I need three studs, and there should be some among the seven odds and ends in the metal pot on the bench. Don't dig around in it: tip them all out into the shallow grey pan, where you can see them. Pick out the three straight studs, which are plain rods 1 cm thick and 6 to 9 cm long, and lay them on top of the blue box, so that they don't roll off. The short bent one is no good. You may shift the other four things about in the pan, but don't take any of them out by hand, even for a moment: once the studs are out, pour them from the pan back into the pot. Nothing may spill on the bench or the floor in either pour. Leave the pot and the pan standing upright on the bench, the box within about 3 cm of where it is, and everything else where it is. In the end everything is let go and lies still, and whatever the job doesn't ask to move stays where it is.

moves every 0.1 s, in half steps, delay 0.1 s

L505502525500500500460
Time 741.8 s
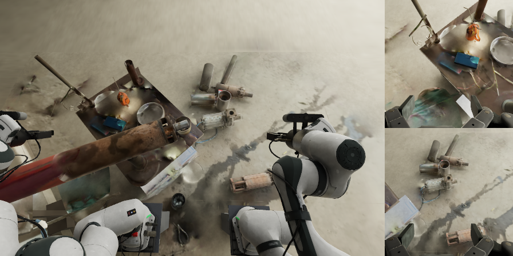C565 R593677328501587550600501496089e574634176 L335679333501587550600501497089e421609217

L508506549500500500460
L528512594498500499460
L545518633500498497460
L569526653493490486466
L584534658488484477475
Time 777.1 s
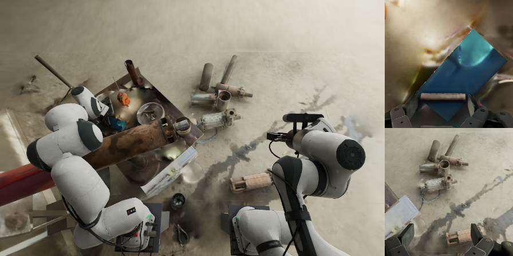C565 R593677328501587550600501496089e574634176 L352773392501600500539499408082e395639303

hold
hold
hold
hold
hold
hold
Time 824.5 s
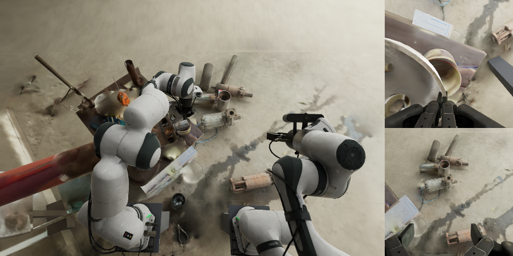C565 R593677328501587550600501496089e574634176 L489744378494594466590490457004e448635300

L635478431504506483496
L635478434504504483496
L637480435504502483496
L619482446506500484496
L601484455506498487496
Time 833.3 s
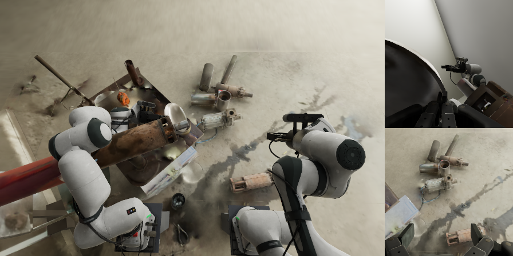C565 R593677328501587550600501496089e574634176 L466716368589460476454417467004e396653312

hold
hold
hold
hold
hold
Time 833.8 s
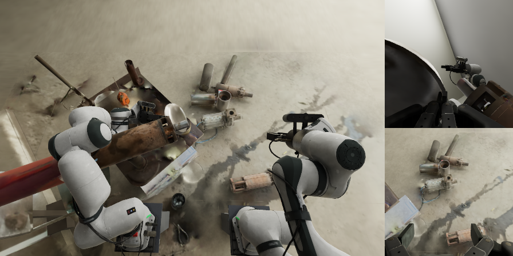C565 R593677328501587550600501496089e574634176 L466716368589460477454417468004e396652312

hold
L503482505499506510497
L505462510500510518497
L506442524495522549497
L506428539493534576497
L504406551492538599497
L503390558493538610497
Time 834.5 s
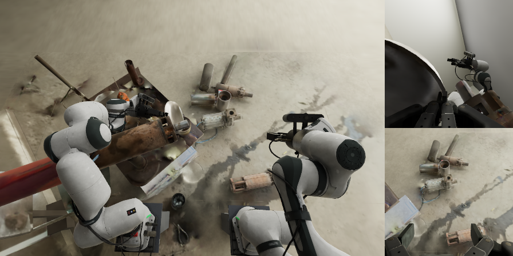C565 R593677328501587550600501496089e574634176 L466708371592479467471408476004e401644308

L504374561492530614497
L501370561494522615497
L494420563495514617497
L487472568497508618497
L477550570499500612497
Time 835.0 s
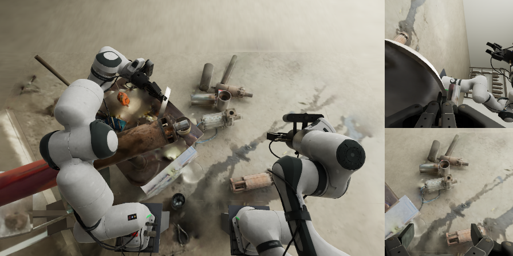C565 R593677328501587550600501496089e574634176 L467684378575544451538410478004e415629300

L473608572500496608497
L472660570505492593497
L471690568505492580497
L472704560507492566497
L469706549509492557497
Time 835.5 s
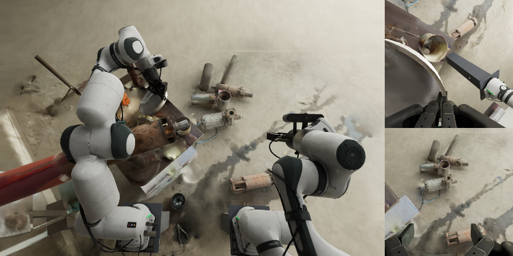C565 R593677328501587550600501496089e574634176 L462702387533582454585452476004e427631303

L464702543512490554497
L459696536513490553497
L450690537515490557497
L445686540518490560497
L444678539513492543497
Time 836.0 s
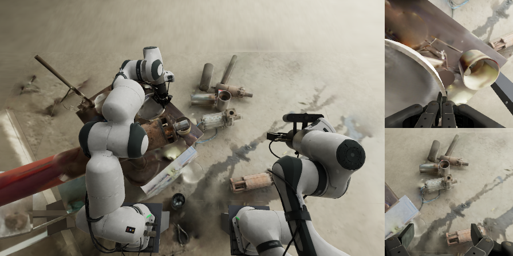C565 R593677328501587550600501496089e574634176 L455738394504593464597487479004e436638307

L445672537506496526497
L454652529502498513497
L462634523499498507497
L477608517
L490590515
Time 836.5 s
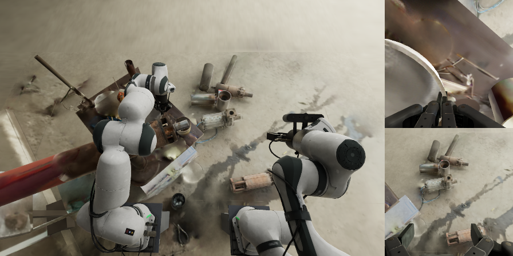C565 R593677328501587550600501496089e574634176 L447764398491594468598502481004e440648312

L497572516
L499562517
L498548514
L500538513
L498532512
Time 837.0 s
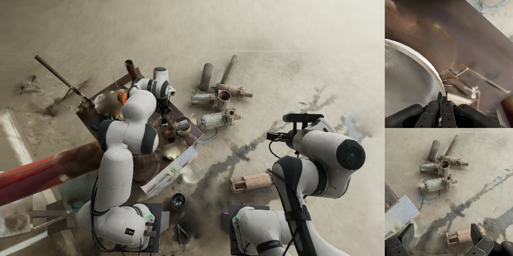C565 R593677328501587550600501496089e574634176 L447772399491594468598503481004e440653315

L499528510
L499528510500500500524
L499526507498500499524
L500522506498500499521
L500514503498500499511
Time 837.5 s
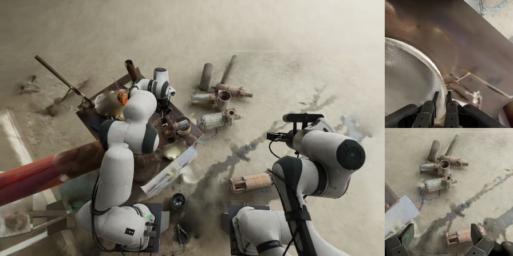C565 R593677328501587550600501496089e574634176 L446774400490594468598503481020e440655316

L503508500
hold
L503498497
L501496496
L500496494
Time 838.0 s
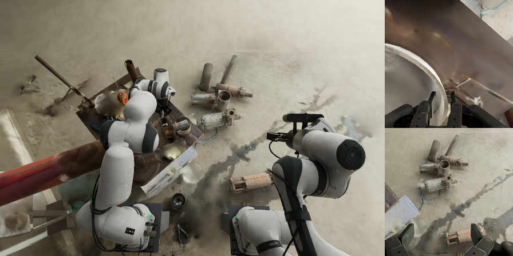C565 R593677328501587550600501496089e574634176 L447776401491594468598503481027e440657317

L500496494
L498496493
L500496494
L500496494
L498496496
L500496497
L500496497
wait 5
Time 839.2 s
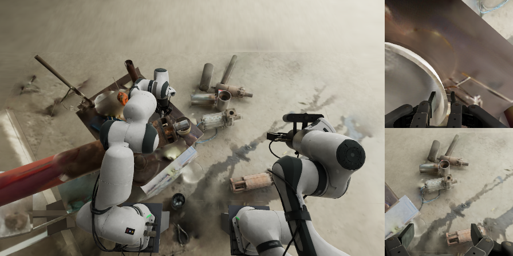C565 R593677328501587550600501496089e574634176 L447776400491594467598503481027e440657317

hold
L498484496
L498468496
L495428496
L491394495
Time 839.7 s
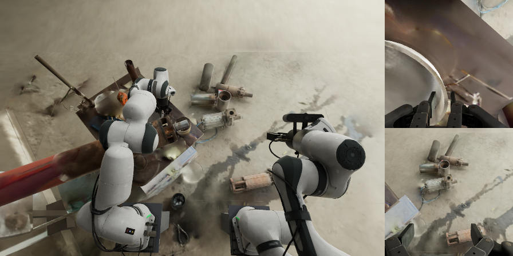C565 R593677328501587550600501496089e574634176 L447773400491594467598503481027e439655316

L482362490502500501540
L472342484502500501540
L469364481500500500540
L468392478500500500540
L479444482501502498540
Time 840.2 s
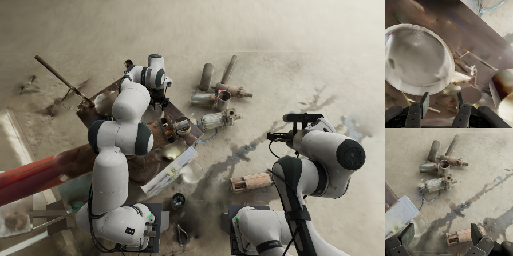C565 R593677328501587550600501496089e574634176 L444747400491594468598504482053e438644310

L488484487498504499532
L494506492498504499524
L497514497498504499515
L497512500500504500506
L499508504
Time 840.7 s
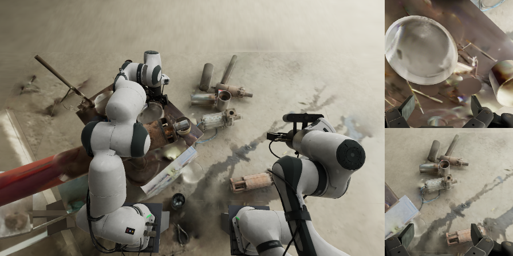C565 R593677328501587550600501496089e574634176 L442742397491594467598504483090e436639308

L499506507
L499506507
L501506508
L502506507
L503506505
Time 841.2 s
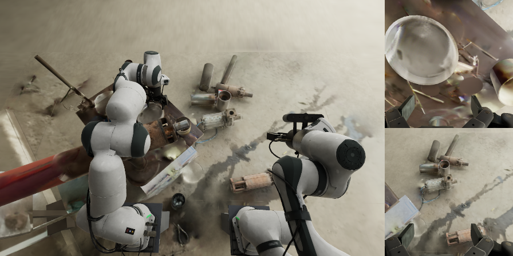C565 R593677328501587550600501496089e574634176 L441742397490594467598503481090e436639308

L503504505
L503504503
hold
hold
hold
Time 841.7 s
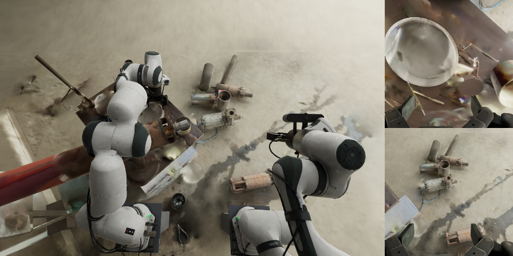C565 R593677328501587550600501496089e574634176 L441743398490594468598504481090e437639308

hold
hold
hold
hold
hold
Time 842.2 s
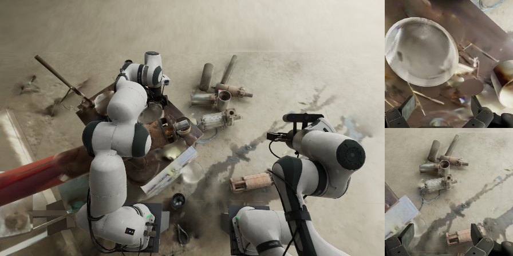C565 R593677328501587550600501496089e574634176 L441743398490594468598504481090e437639308

hold
hold
hold
hold
hold
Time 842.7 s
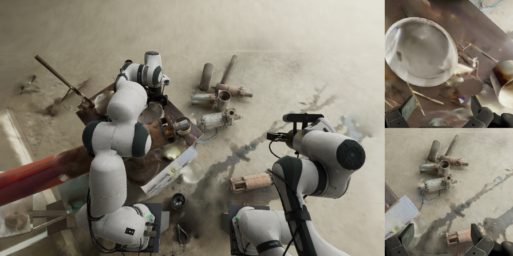C565 R593677328501587550600501496089e574634176 L442743398490594468598504481090e437639308

done
